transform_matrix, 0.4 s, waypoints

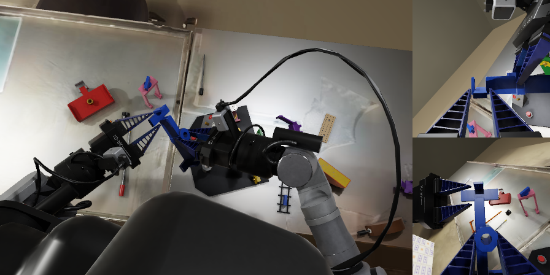R 296 121 247, 1 96 -29, 84 -17 -51, 32. L 295 188 290, 86 -50 -11, -47 -68 -56, 33. Camera 140 -1 973, 23 9 -97, 35 -94 0
right matrix: 0.535 0.845 0.015 0.296 0.234 -0.165 0.958 0.121 0.812 -0.509 -0.286 0.247; gripper: 0.032
left matrix: -0.208 -0.466 0.860 0.295 -0.532 -0.684 -0.499 0.188 0.821 -0.561 -0.105 0.290; gripper: 0.033

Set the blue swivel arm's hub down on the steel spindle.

right matrix: 0.513 0.858 -0.012 0.294 0.271 -0.149 0.951 0.118 0.814 -0.491 -0.309 0.244; gripper: 0.000
left matrix: -0.205 -0.466 0.861 0.259 -0.533 -0.685 -0.497 0.210 0.821 -0.560 -0.108 0.292; gripper: 0.034
